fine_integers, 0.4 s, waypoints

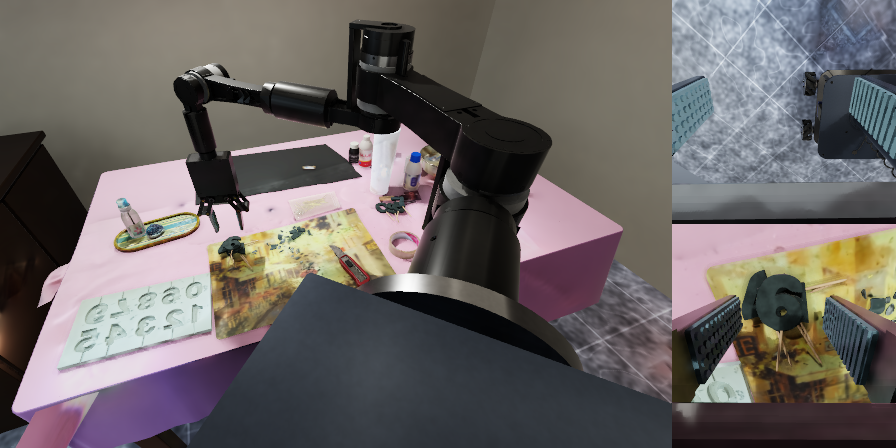R 602 -510 86, -1 0 -100, -83 -55 0, 55. L 367 432 181, 0 1 -100, -1 -100 -1, 84. Base. Head -65 40. Camera 72 -51 642, 32 -68 -65, -91 -42 -1
60218,-50953,8629,27663,-14876,-94,5549,36729,43186,18098,-31332,109,36,8440,0,0,0,-11358,6967

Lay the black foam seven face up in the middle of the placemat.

48975,-62180,8497,27851,-15392,530,5780,36721,43190,18099,-31325,137,38,8440,0,0,3,-11353,6967
